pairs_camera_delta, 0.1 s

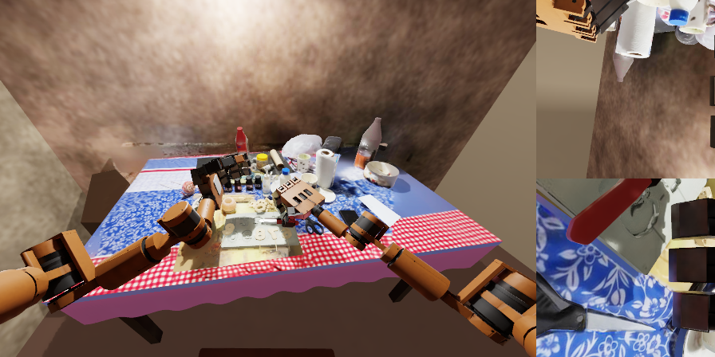R 76 168 792, 0 82 57, -23 56 -80, 51, tips -133 -50 134, -151 -109 132, -129 -138 130, -105 -163 117. L -95 -57 665, 94 -29 -15, 22 20 95, 91, tips -132 48 138, -181 150 125, -158 180 123, -131 205 111. Base. Camera 637, 1 -82 -57

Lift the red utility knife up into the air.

R: position x=+0 y=+1 z=+1 rotation rx=+0.1 ry=-0.3 rz=+0.1 grip=-9 thumb thumb_x=+0 thumb_y=-2 thumb_z=-1 index index_x=+8 index_y=+7 index_z=-1 middle middle_x=+8 middle_y=+7 middle_z=-1 ring ring_x=+8 ring_y=+7 ring_z=-1 | L: grip=-1 thumb thumb_x=-1 thumb_y=+0 thumb_z=+0 index index_x=+0 index_y=+0 index_z=+0 middle middle_x=-1 middle_y=+1 middle_z=+0 ring ring_x=+1 ring_y=-1 ring_z=+0 | base forward=+0 left=+0 turn_left=+0.0
